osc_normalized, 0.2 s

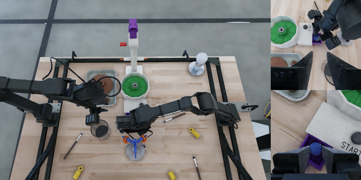R 8 34 34, 39 24 -89, 53 -85 1, 23. L 0 144 203, 2 -60 -80, -100 -2 -1, 26. Camera -294 4 1020, 42 1 -91, 0 -100 -1

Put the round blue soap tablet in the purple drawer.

[0.000, 0.002, 0.001, -0.010, 0.000, 0.000, 0.10, 0.000, 0.000, 0.000, 0.000, 0.000, 0.000, 0.34]
